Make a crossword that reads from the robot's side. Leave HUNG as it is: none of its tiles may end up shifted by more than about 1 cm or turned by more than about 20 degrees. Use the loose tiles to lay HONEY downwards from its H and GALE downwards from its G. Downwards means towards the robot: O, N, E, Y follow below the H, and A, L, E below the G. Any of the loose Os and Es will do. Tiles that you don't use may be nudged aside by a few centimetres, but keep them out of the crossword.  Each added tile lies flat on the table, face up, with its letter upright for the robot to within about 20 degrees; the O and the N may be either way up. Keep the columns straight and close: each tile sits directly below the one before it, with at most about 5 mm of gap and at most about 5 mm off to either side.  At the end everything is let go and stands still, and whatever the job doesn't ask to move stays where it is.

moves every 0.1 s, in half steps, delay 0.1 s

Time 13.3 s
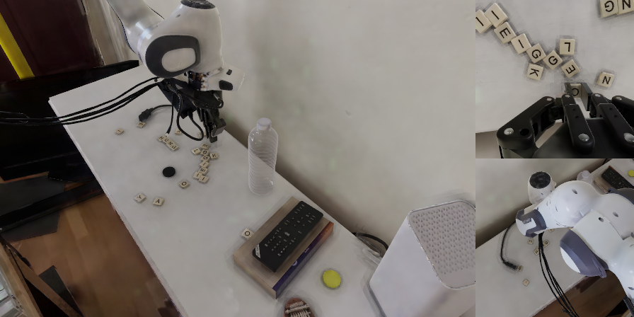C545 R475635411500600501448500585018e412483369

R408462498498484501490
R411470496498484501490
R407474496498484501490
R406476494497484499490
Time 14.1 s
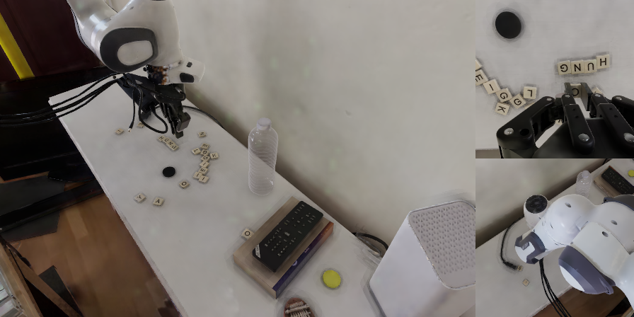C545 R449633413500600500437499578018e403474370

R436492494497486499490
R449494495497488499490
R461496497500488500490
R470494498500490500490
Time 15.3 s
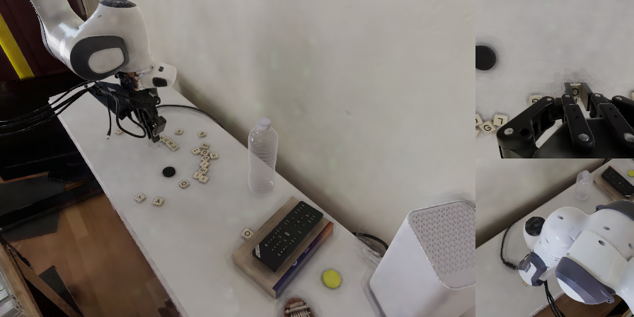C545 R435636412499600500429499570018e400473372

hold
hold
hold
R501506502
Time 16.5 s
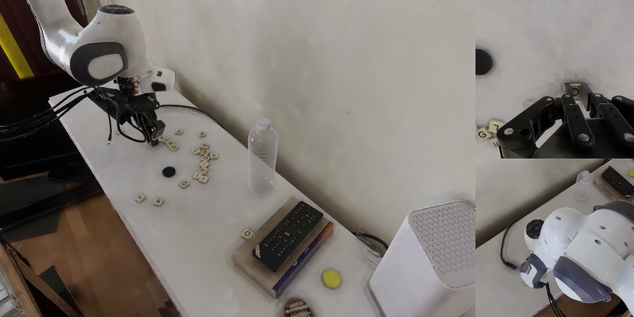C545 R434639411500600500428500569018e400475373

R507506508
R507506508
R507506508
R505504507
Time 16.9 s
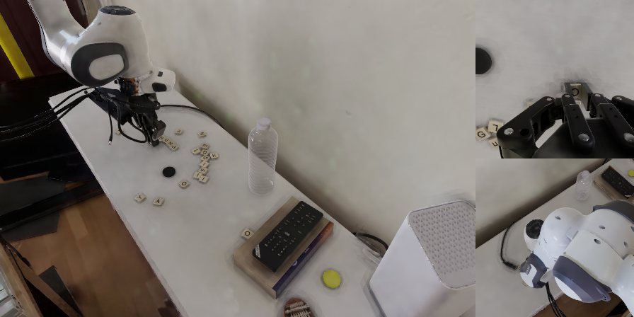C545 R435639412500600500427500569018e401475373

R503504503
hold
hold
hold
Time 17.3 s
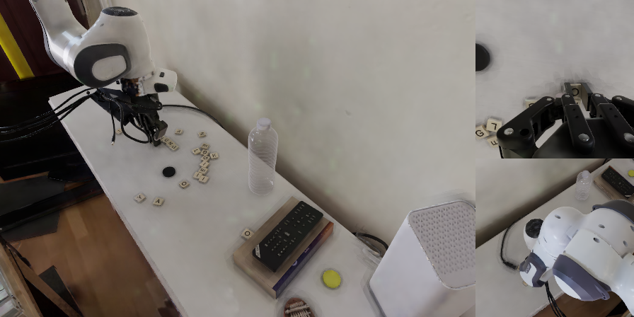C545 R435640412500600500427500569018e401476373

hold
R497500499498498501516
R497500499498498501516
R497500499498498501516
R499498498498500501508
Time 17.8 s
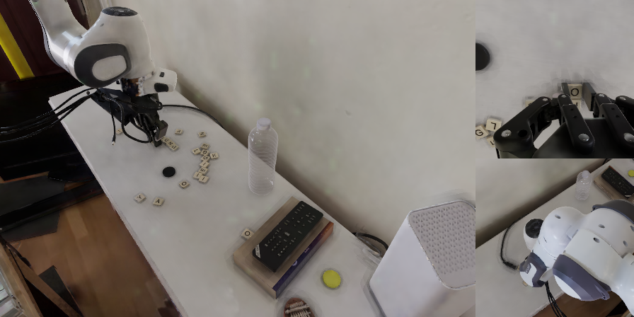C545 R435640412500600500427500568033e401476373

R500498500
hold
hold
hold
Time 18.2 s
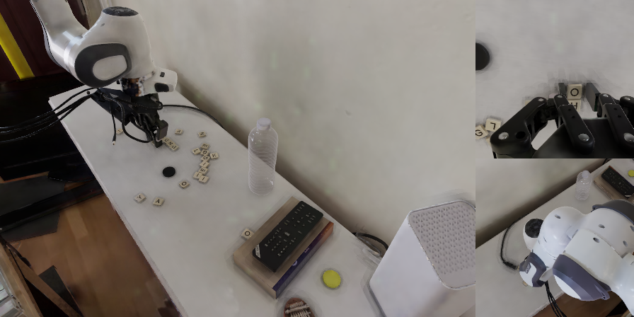C545 R435640412499600500427500568033e401476373

hold
hold
hold
R499486498
R499474498
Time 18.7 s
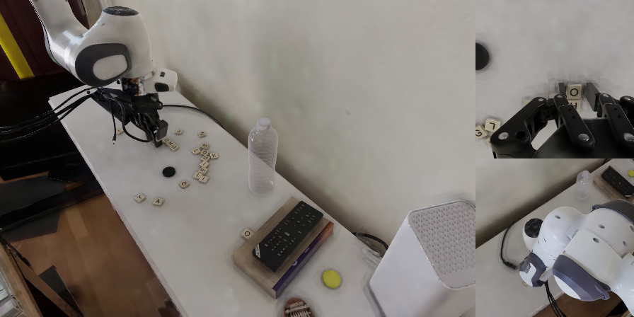C545 R435640412499600500427500568033e401476373

R499460498
R499446498500504500500
R517444500500514500500
R532444501500524500500
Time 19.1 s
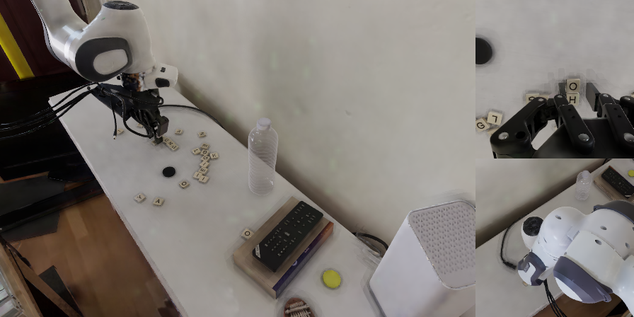C545 R437636414500600500427500568033e400474372

R555456505500532500500
R571466514500534500500
R577478519502532499500
R581490524502534499500
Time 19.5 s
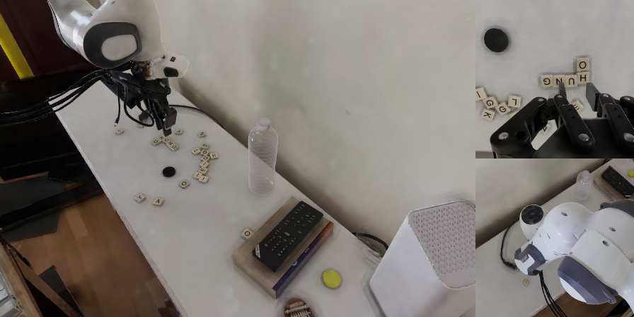C545 R446630415500600499436501577033e400471371

R578502522503534501500
R574512522501532502500
R553518517501524502500
R544520516501526502500
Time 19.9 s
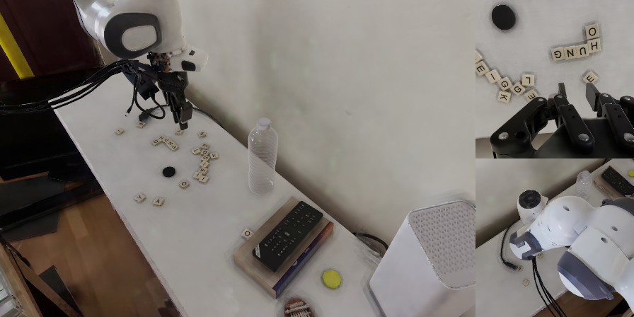C545 R457628417501600499446501584033e402473371

R537522514503526501500
R535520513503526501500
R532518512503524501500
R524514508501520502500
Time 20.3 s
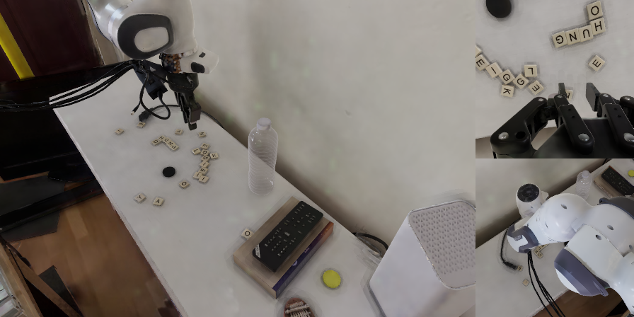C545 R462630418501600499454501589033e404476372

R521514510501520502500
R520514508501522502500
R520516508503522501500
R517516506503520501500
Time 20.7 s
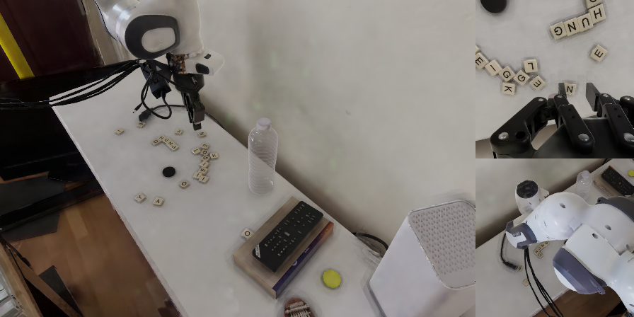C545 R465631419501600499460501592033e404478373

R515516505503520501500
R512516504501518502500
R508514504501516502500
R506512504501512502500
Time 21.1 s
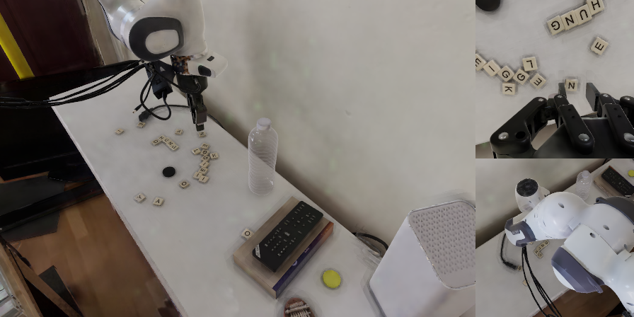C545 R467632420500600499465501594033e405480373

R503510503503510501500
R503508503503508501500
R503508503503508501500
R503508503503508501500
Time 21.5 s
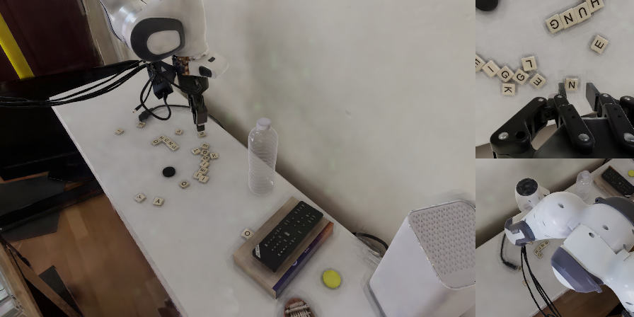C545 R467632420500600499467501594033e405481374

R503508501501506502500
R503506501
hold
hold
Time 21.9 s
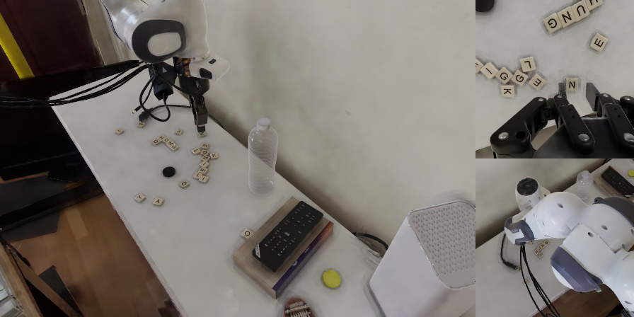C545 R467633420500600499469501595033e406481374

hold
R496498501
R496498501
R496498501
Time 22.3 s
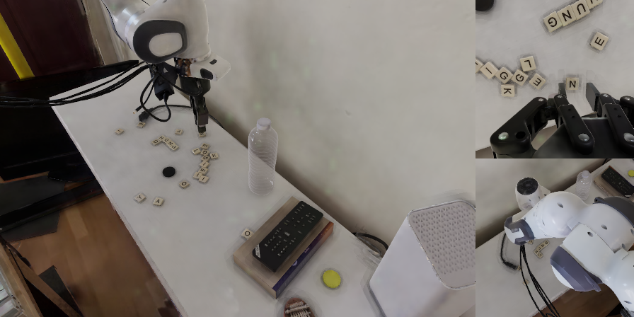C545 R467633420500600499469501595033e406482374

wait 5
R499508498
R497516499
R499518498
R500522500
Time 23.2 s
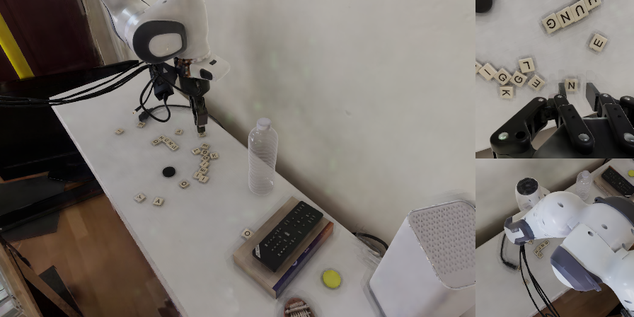C545 R467634420499600499469500595033e406482374

R503524501
R505524502
R506524504
R508524504
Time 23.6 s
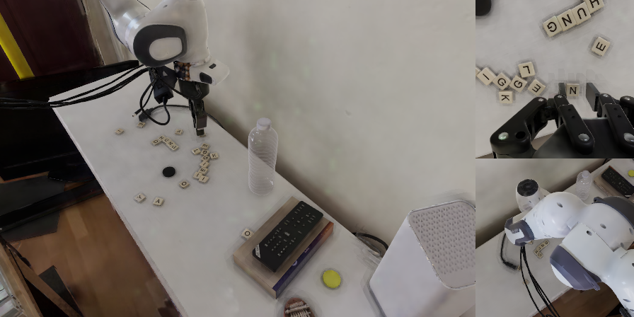C545 R466636419498600499469501595033e407483374

R508522504
R508520505
R508518505
R508516505
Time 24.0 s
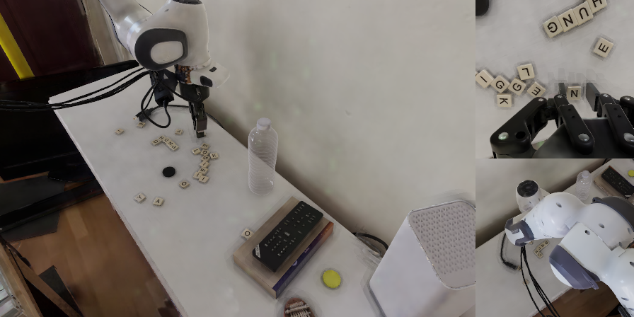C545 R466638419498600498469501595033e407485375

R508514505
R508512505502500495500
R508510505502500495500
R508508505502500495500
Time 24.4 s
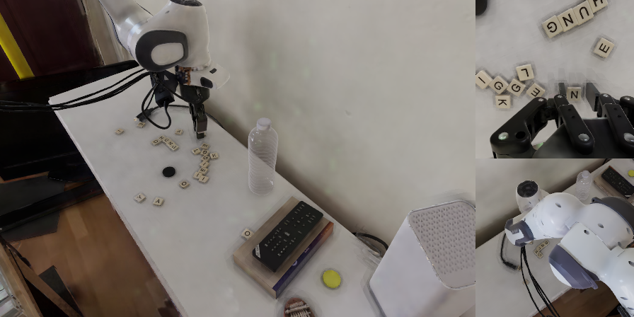C545 R466639419497600498469501595033e408485375

R508508505502500495500
R508508504
R505506502
R503504501
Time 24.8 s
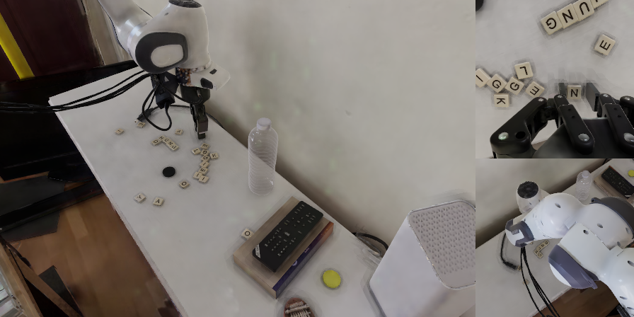C545 R467639420499600499470500595033e408486375

hold
hold
hold
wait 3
R497498499500500500467
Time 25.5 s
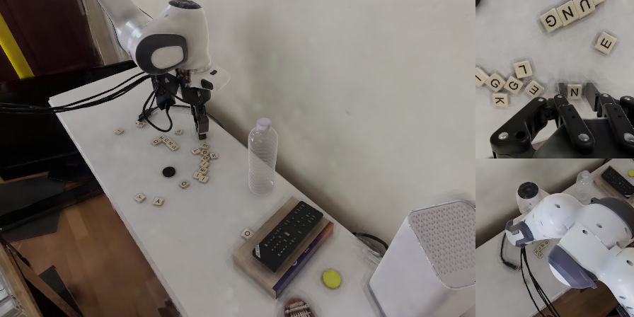C545 R467640420500600500470500595033e408487375

R499498498500500500467
R499498498500500500470
R499498496500500500480
R499488496500500500483
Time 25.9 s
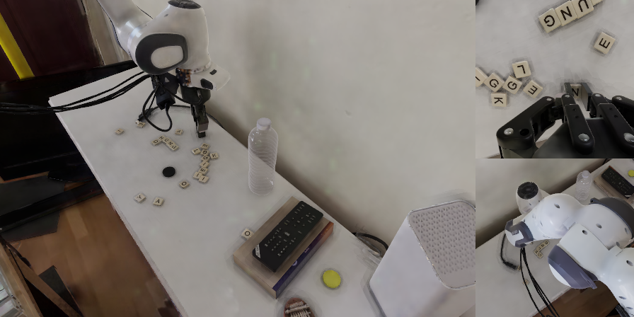C545 R467640421500600500470500595018e408486375

R499476496500500500483
R499464496500498500483
R498452494
R476448486498486501490
R450450474498478501490
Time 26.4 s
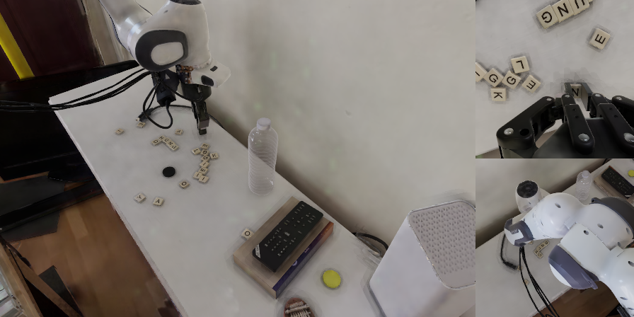C545 R468636422501600501469499595018e407484375

R422458462496470501490
R406466458496468501490
R396470455498468501490
R418474462500474500490
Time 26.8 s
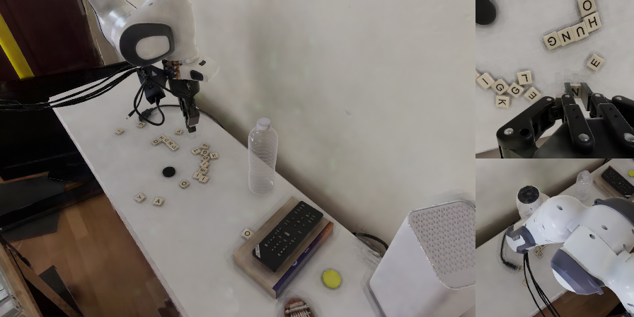C545 R457633418500600500458500591018e403478373

R420478461500474500490
R420484461500470500490
R418488462500470500490
R436486470500476500490
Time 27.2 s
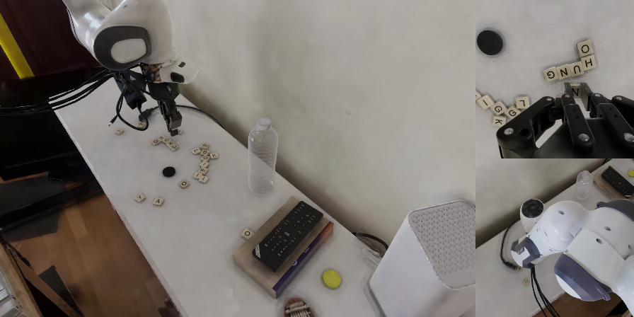C545 R446633414499600500448500586018e401474372

R444490474499474498490
R453492477499474498490
R456494478500474500490
R459494481500476500490
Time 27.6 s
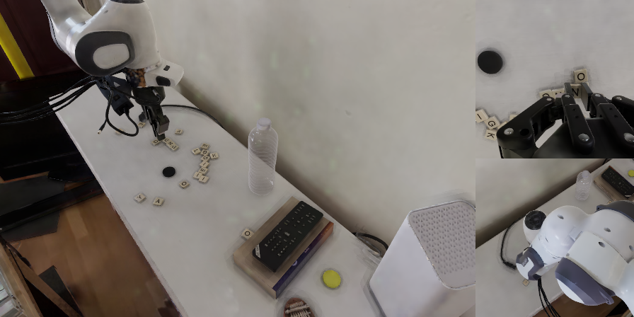C545 R438635411500600499440500580018e399472372

R467496485502476499490
R474496488502478499490
R479496489502480499490
R481498490500480500490
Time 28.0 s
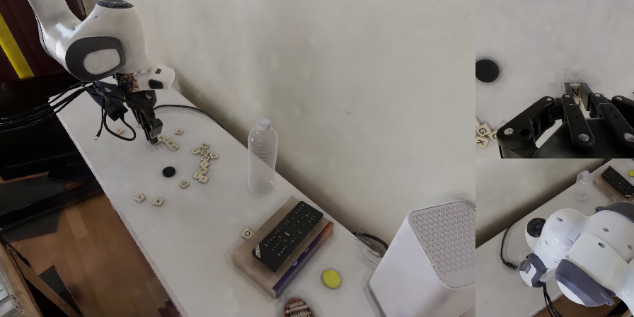C545 R434636410500600500434500575018e399472372

R486496490500482500490
R489500493500484500490
R489502493502484499490
R490502495502486499490
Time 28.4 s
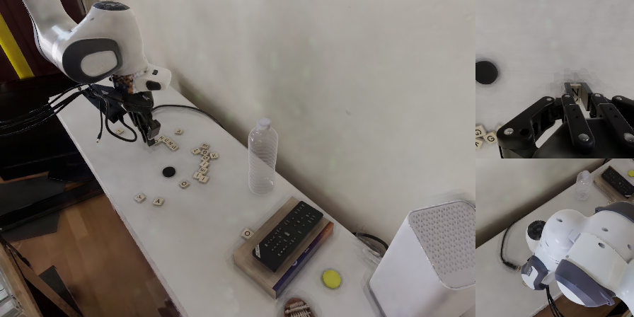C545 R433636409500600499430500572018e399472372

R492502496502488499490
R497500497500492500490
R499500498500492500490
R499500498500492500490
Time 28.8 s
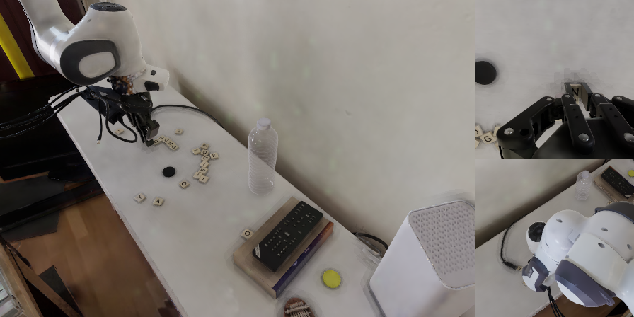C545 R432637409500600499429500570018e399472372

R499500498500492500490
hold
hold
hold
